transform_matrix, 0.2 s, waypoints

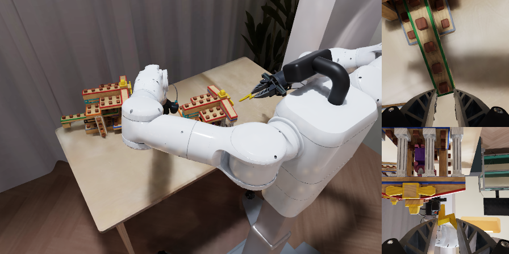R 348 -179 238, 22 93 -29, -97 23 0, 21. L 496 185 125, 0 0 -100, -87 50 -1, 21. Camera -238 542 957, 57 -40 -71, -58 -82 0
right matrix: -0.070 -0.973 0.218 0.348 -0.283 0.229 0.931 -0.179 -0.956 0.003 -0.292 0.238; gripper: 0.021
left matrix: -0.499 -0.867 0.003 0.496 -0.867 0.499 -0.004 0.185 0.002 -0.005 -1.000 0.125; gripper: 0.021

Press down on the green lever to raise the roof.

right matrix: -0.062 -0.975 0.215 0.348 -0.287 0.224 0.931 -0.179 -0.956 -0.004 -0.294 0.238; gripper: 0.000
left matrix: -0.501 -0.866 0.007 0.496 -0.866 0.501 -0.013 0.189 0.008 -0.012 -1.000 0.125
